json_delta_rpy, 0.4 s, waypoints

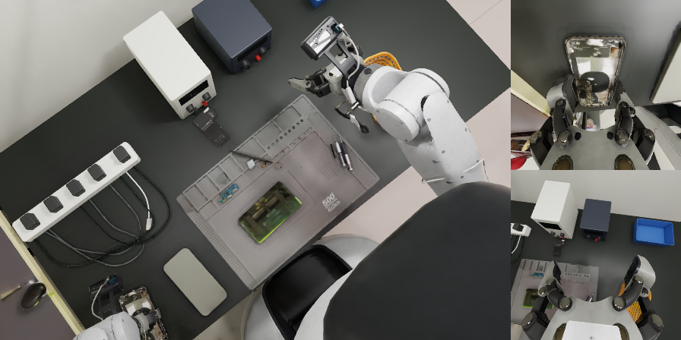R 456 -247 254, 81 12 -57, 16 -99 1, 121. L 258 372 10, -1 0 -100, -18 -98 0, 67. Camera 237 59 1081, 13 -10 -99, -61 -79 0

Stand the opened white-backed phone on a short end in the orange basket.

{"left": {"position": {"x": 1.0, "y": -0.9, "z": 21.8}, "grip": 0.43}}
